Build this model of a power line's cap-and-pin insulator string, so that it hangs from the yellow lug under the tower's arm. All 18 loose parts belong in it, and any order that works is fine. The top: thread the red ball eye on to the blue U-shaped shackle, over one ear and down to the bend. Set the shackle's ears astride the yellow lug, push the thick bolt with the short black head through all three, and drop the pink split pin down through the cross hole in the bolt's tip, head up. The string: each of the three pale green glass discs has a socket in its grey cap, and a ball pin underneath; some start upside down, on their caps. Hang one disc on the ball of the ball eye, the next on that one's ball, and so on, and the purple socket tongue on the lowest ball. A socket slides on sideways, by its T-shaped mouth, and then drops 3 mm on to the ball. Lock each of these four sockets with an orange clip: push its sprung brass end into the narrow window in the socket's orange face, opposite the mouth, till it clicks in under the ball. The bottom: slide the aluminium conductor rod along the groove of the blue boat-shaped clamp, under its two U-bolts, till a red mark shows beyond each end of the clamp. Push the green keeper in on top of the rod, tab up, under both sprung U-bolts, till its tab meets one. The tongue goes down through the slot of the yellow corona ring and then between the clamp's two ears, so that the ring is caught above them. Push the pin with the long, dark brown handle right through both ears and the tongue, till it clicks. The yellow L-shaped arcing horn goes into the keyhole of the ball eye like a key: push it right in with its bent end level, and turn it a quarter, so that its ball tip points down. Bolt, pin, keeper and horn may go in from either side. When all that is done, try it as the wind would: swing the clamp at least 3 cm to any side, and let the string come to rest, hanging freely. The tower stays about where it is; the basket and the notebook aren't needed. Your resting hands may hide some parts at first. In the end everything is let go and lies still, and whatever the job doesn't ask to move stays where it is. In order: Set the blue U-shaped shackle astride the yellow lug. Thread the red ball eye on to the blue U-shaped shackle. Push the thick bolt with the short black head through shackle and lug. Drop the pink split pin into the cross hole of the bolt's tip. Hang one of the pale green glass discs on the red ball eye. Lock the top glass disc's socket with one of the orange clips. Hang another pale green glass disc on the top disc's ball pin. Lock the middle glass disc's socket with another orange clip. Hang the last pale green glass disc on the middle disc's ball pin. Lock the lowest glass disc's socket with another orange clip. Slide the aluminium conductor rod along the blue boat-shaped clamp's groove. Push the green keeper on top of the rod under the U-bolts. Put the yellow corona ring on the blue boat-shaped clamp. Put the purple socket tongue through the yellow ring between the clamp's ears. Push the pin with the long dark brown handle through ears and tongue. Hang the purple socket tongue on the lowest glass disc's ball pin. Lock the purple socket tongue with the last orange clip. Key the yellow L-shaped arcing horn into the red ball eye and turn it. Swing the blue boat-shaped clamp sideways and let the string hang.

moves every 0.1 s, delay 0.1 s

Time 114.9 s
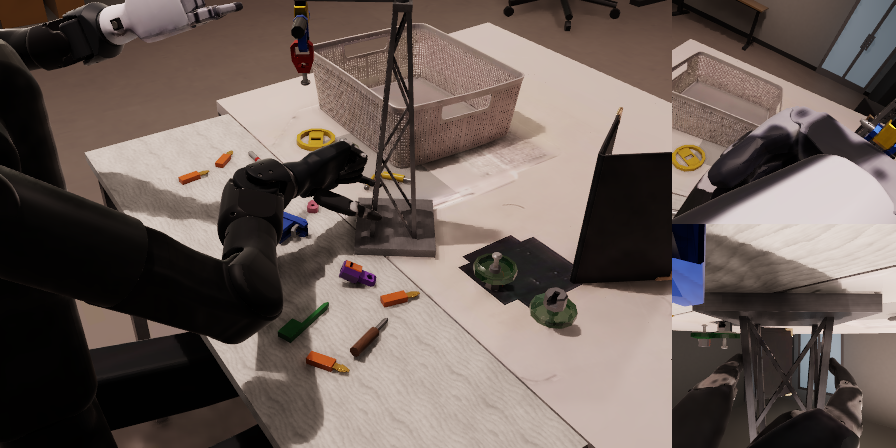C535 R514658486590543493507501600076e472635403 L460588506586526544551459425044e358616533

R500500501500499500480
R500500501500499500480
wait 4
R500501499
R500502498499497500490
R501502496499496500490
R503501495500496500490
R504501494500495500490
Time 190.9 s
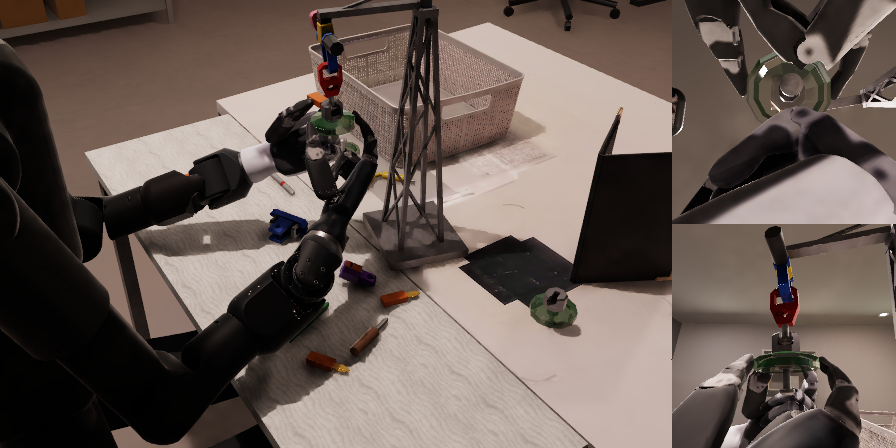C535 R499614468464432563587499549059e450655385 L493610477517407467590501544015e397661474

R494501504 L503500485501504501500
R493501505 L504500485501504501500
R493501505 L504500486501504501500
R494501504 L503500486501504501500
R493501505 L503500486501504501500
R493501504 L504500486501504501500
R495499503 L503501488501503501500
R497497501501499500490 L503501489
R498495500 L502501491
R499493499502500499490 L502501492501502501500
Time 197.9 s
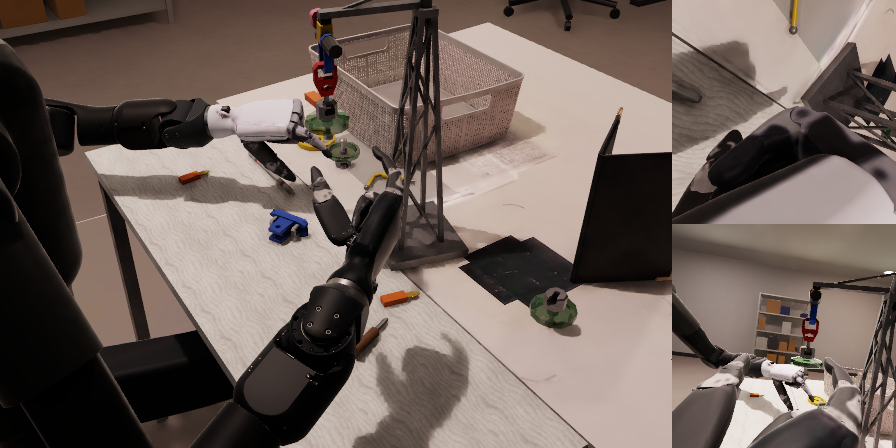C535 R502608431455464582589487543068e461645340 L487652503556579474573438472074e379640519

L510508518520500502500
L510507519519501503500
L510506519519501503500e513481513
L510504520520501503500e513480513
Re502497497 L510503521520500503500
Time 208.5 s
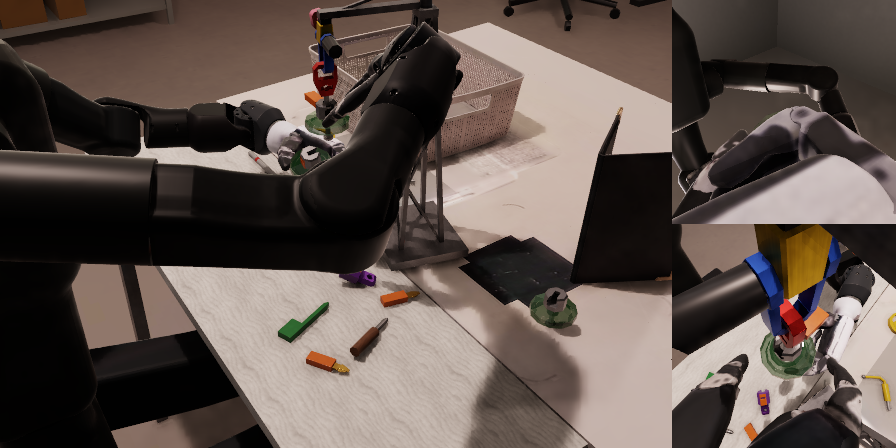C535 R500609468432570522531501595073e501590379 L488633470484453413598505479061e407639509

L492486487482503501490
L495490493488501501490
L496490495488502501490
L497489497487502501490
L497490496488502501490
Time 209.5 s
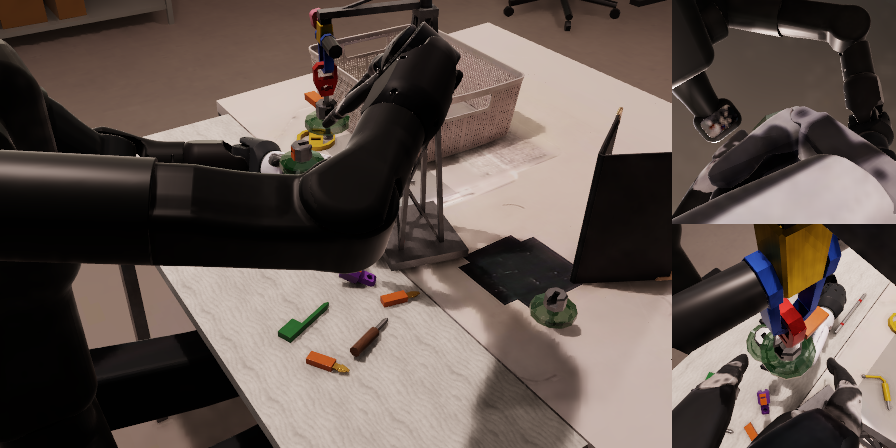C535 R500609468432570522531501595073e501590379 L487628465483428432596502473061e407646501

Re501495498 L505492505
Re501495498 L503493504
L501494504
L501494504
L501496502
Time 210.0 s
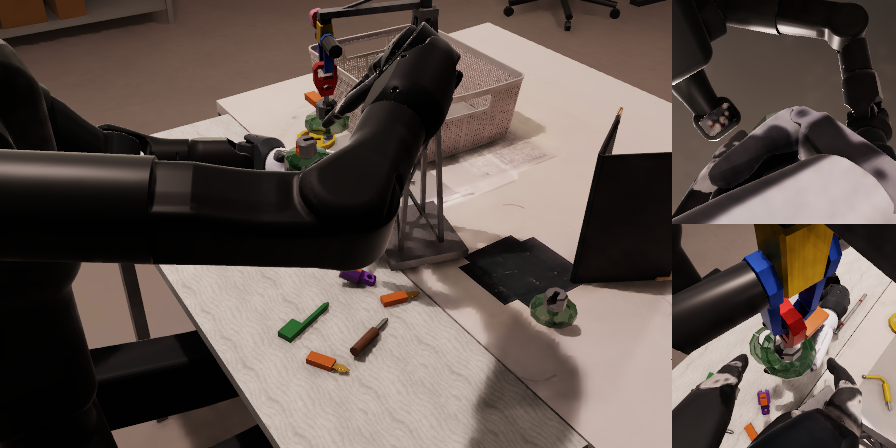C535 R500609468432570522531501595073e502589379 L488627466482428433596501473061e409645501

L500498502
hold
hold
hold
hold
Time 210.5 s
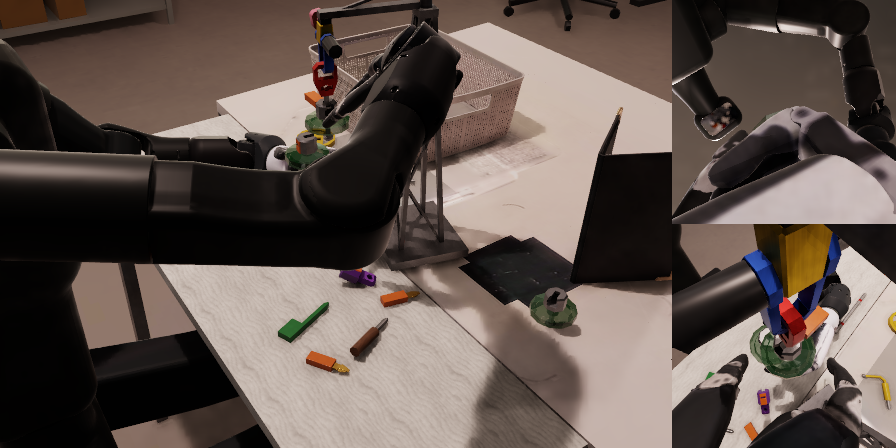C535 R500609468432570522531501595073e502589379 L488626466482428433596500473061e409645501

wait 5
R497505501499500498500 L501501500500498501490
R494508502499500497500
R493509502499499497500 L501502500500497502490
R494509501 L502503501500497502490
R495510501 L501503500500497502490
R495509501 L502502500500497502490
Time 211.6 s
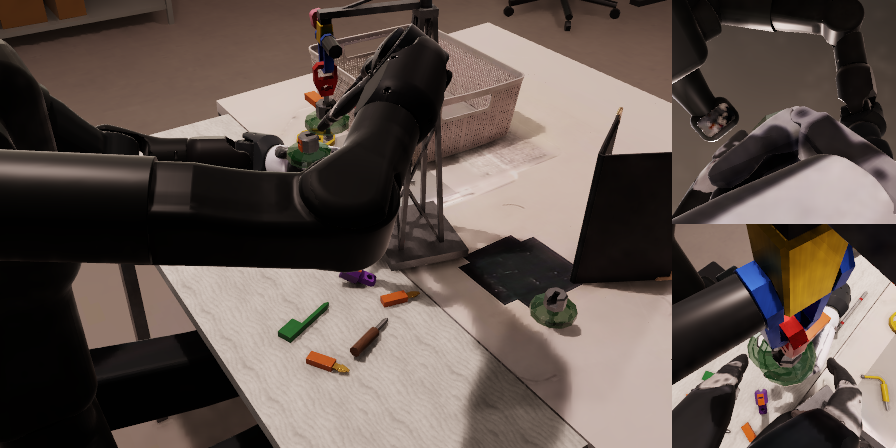C535 R498611469435573522531499595073e502589379 L489626466484428432597501477061e408645501

R495509501 L501502500500497502490
R495508501 L502502500501496502490
R496507500499500500468 L501502500501497502490
R498505500499500500468
R499503500500500500485
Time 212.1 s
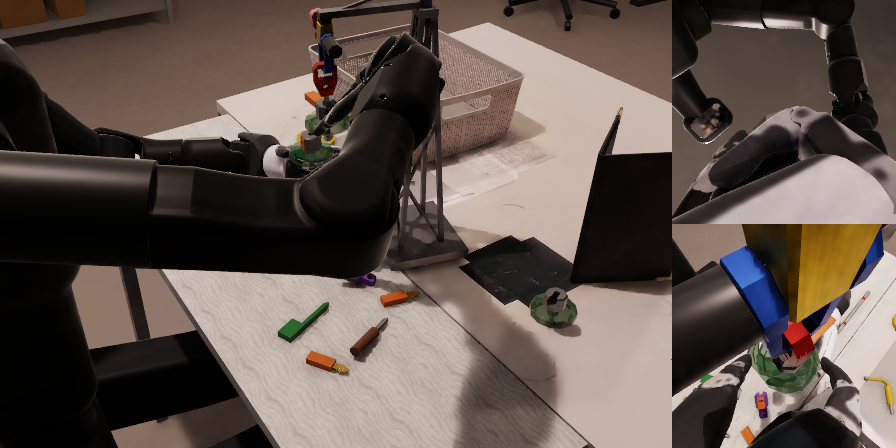C535 R496613469435573521531500595059e501591378 L489626466488428432598502481061e406647501

R499503500500500500490
R499504500499500500490
R499503500499500500490
R500503500
R500503500
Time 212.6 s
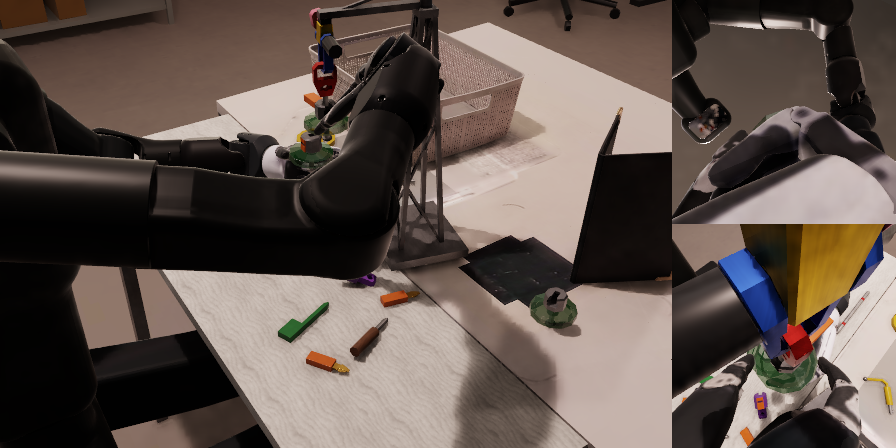C535 R496613470435573522531499595059e501591378 L489626466489428431598503482061e406647501

R500502500
R499502500
R500502499
R500502499
R500502499
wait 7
L503500501499500498490
L505499502498500496490
L507500503498500497490
L508497501
L508496502
L507497503
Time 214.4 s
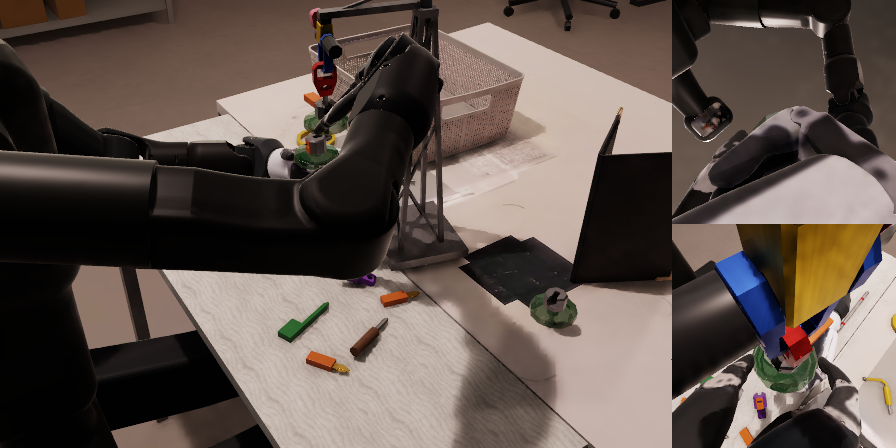C535 R496613470435573522531499595059e501591378 L491627467488427432598501481061e409646499

L508497503
R498501499 L509497504
R497502499 L509497505
R496502499 L510497506
R494502498 L511497507
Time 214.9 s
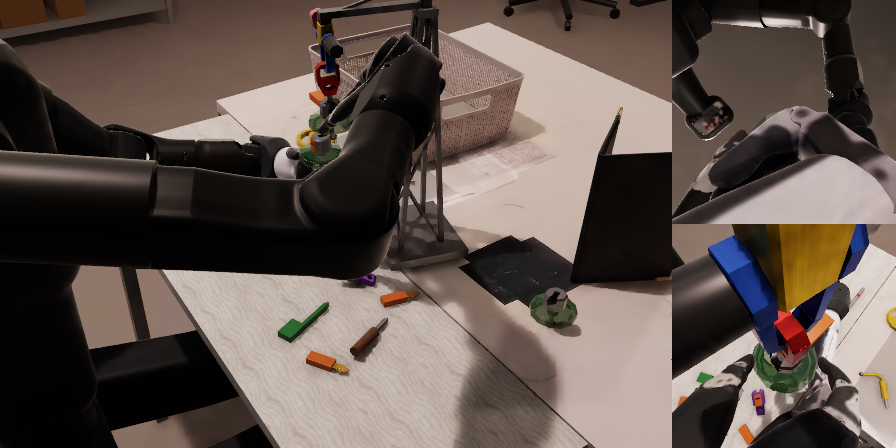C535 R498613470436573524533498594059e501591378 L493627468486428432598500479061e412644499

R493502498 L512497508
R492502498499497501490 L500500500500500500490
R491502498499497502490 L500500500
R491502498498497502490
R492502498499497502490 L503499502
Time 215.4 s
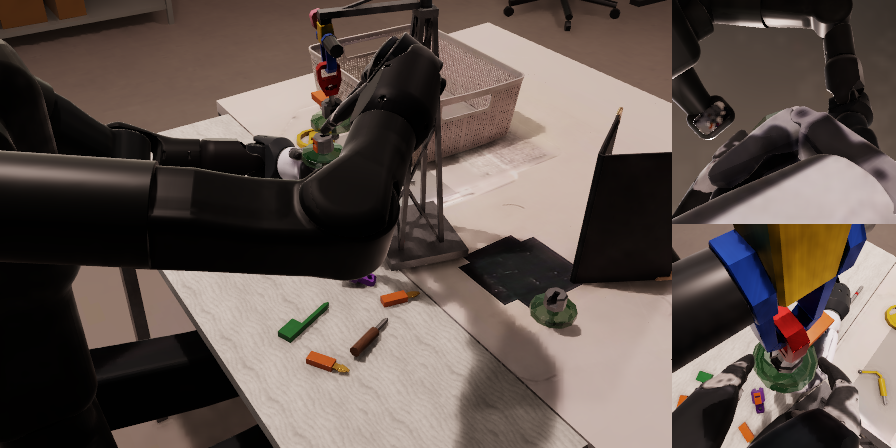C535 R499613470437574524534498594059e501591378 L494627468485428433598500478061e413643499

R492502498499497502490 L502499501
R492502498499497501490 L500500501
R493502499499498501490 L499501500
R493502499499498501490 L498501500
R494502499 L498501499
R495502499 L499501499
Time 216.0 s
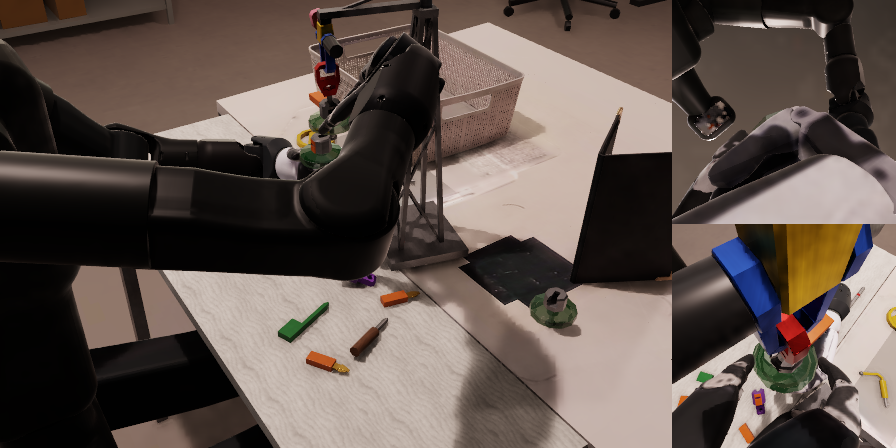C535 R498613470437574524533498594059e501591378 L493627468485428432598499479061e412644499

R495502499
R496501499
R496501499
R496502499
R496502499
R496502499
R496501499
R496501499 L498499500
R496502499 L496498499499499500490
R495502499 L493498498
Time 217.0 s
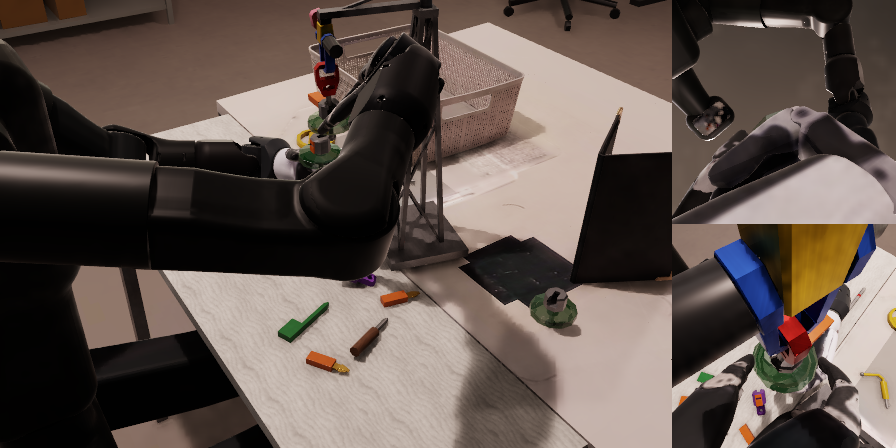C535 R497613470436574523533498594059e501591378 L492627467487427433598500480061e411645499

R496502499 L491497497500499500490
R497501500 L496496499500501499490
R497501499 L500496500501503498490
R498501499 L504497502
L506496503
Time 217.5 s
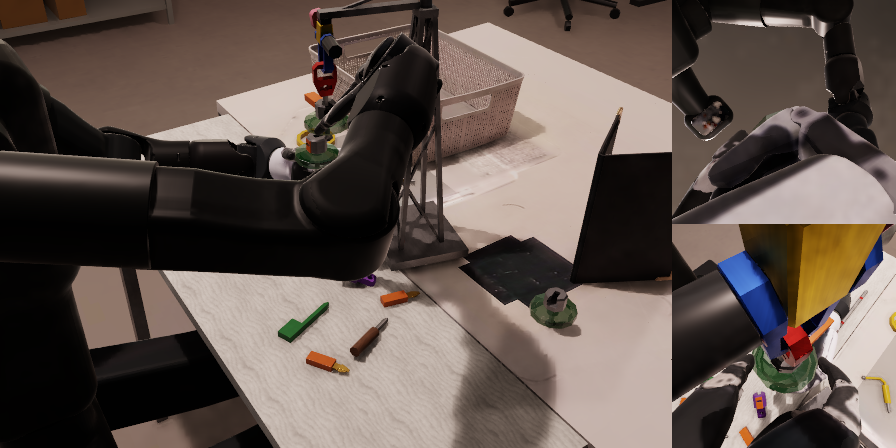C535 R496613470436573523532499595059e501591378 L491627467487427433598501480061e409645500

L506497502
L505498502
L505498502
L506498502
L506498502
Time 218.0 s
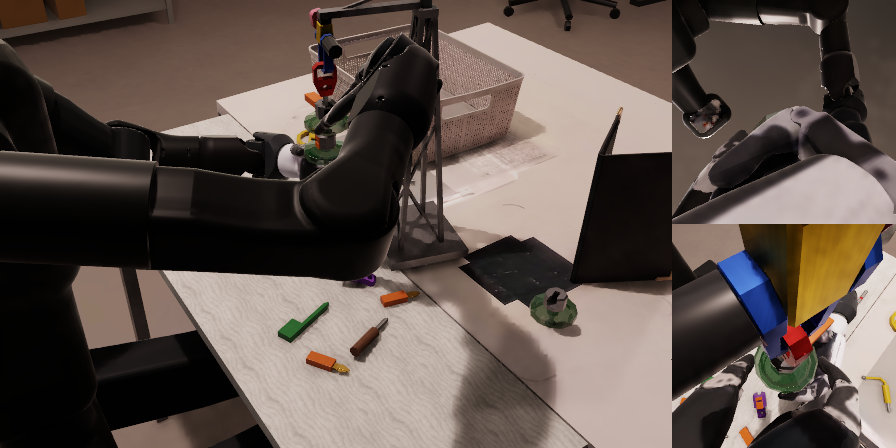C535 R496613470436573523532499595059e501591378 L495626469487428432598501480061e413643500

L505497502
L507497503
R498501499 L508497504
R497501499 L506497504
R495502499 L504497504
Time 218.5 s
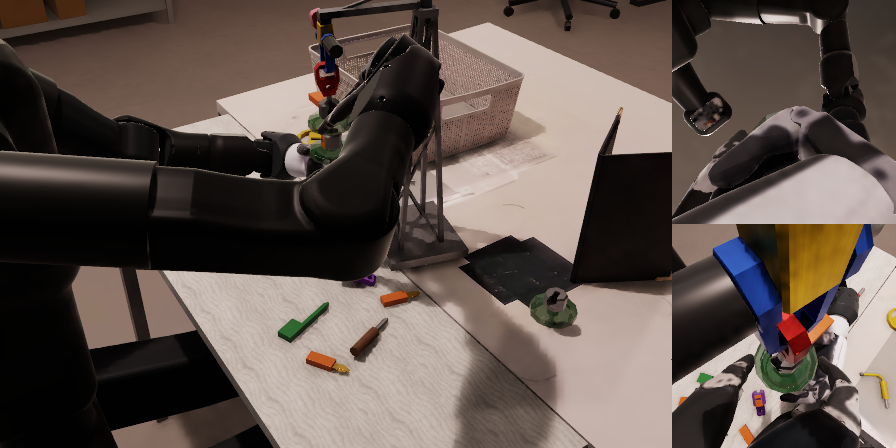C535 R498613470436573524534498594059e501591378 L497627469485428433597500477061e417640499

R494502499499497501490 L503497503
R494501499499497501490 L503497503
R494502499499498501490 L502497503
R494502499 L502497503
R493502499499497501490 L502497503
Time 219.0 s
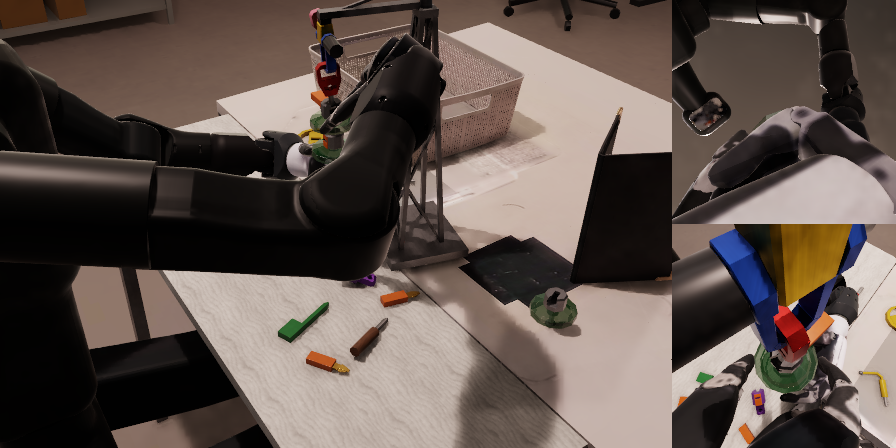C535 R498613470436573524534498594059e501591378 L497627470485428432597501478061e418640499

R493502499499497501490 L502497502
R493502499 L501500501
R493502499 L501502501500500500490
R493502499499498501490 L501503501
R493502498499498501490 L501504501
R493502498499497501490 L501504501
R494502499499497501490 L501503502
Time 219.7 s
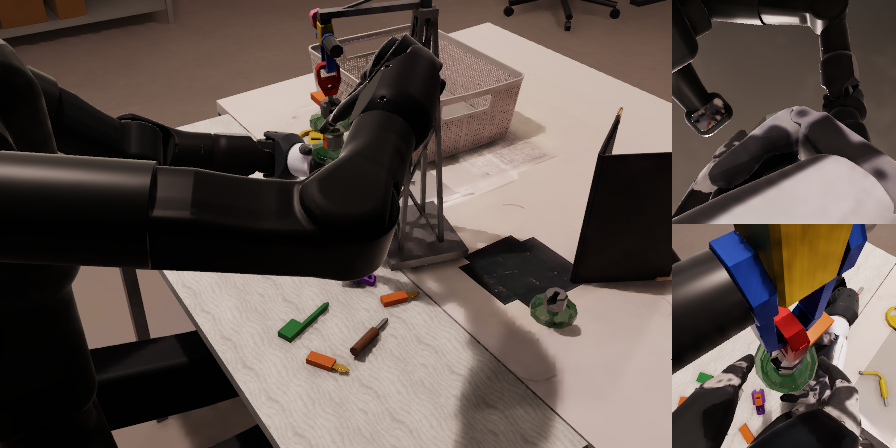C535 R498613470436573524534498594059e501591378 L497627470484428432597500477061e419639498

R494502499 L501503502
R494502499 L500502501
R493502498 L500502501
R493502498
R493502499
R493502499499497501490
R495501499499498501490
R498499499500500500490
R500498499
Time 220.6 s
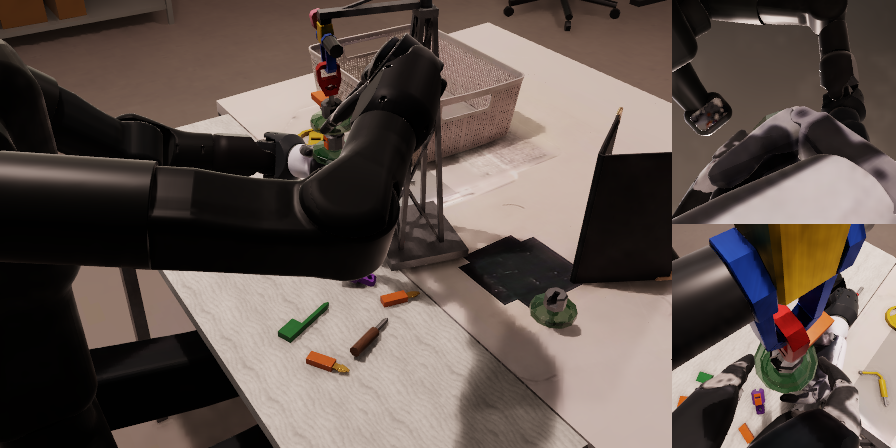C535 R498613470436573524534498594059e501591378 L497627470484428433597500477061e419639498

R499498499
R498499499
R498499499500499500521
R498499499500499500521
R498498499500499500511
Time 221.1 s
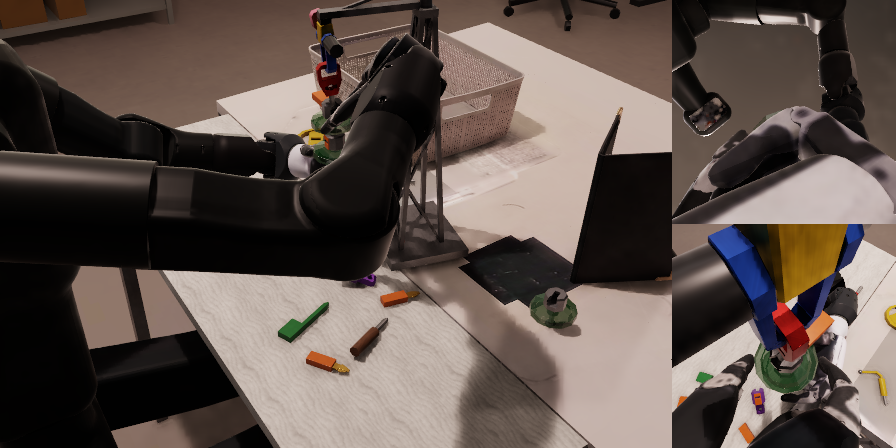C535 R498614470436573523534499594067e501591378 L498627470485428432598500478061e419639498

R499495501 L499500498
R500495501 L499500498
R500495501 L499500498
R500496501
R500498500
R500498500
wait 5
R506491498
R513483496
R521481490502500497462
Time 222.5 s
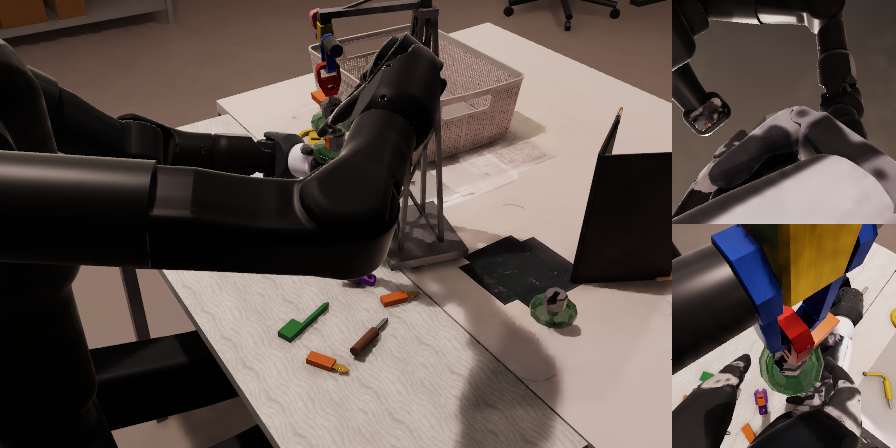C535 R499611469435573522532500595068e502590377 L498627470485428433598500478061e419639498

R527483484502499495461
R524501475500498492481
R520514472500497489500
R514521470500496489500
R513525468499497489500
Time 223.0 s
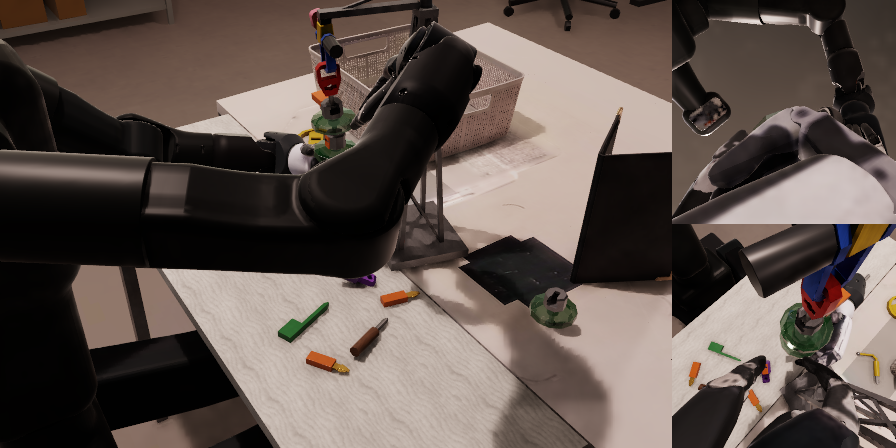C535 R507609460444580521526493596034e502587372 L498627470485428433598500478061e419639498

R512525466498496489500
R511523467498496489500
R511524468498496489500
R509525467498495488500
R508522472497497490500
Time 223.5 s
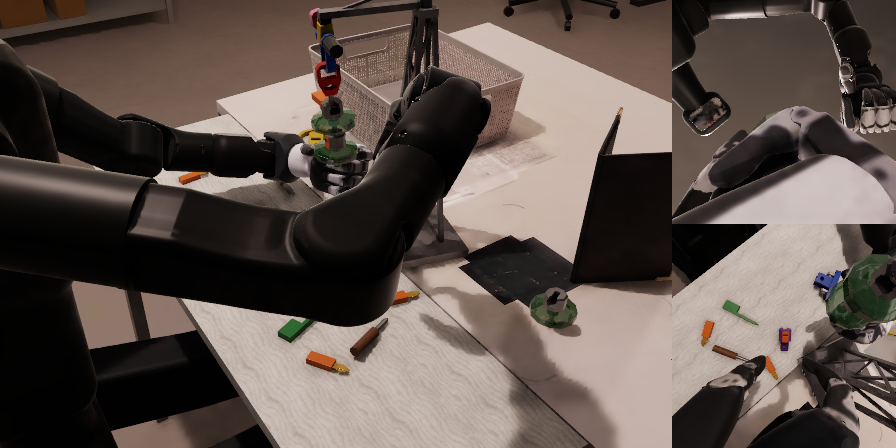C535 R512621445462592514514490599034e501590360 L498627470485428433598500478061e419639498

R507524478498497488500e495512481
R507526483499496484500e495514483
R503528489500496484500
R502526493501496484500
R499522497503495484500
